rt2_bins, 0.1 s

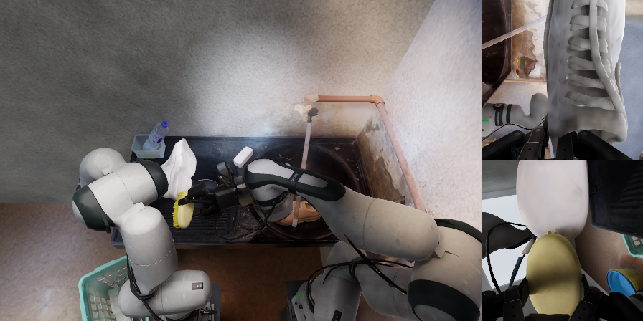R 232 200 281, -13 94 -30, -20 -32 -92, 65. L 349 253 214, -19 -95 24, 14 22 97, 13. Camera -132 36 1102, 55 -2 -84, -5 -100 -1

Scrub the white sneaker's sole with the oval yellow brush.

0 128 128 128 128 128 128 184 128 128 128 128 128 128 255
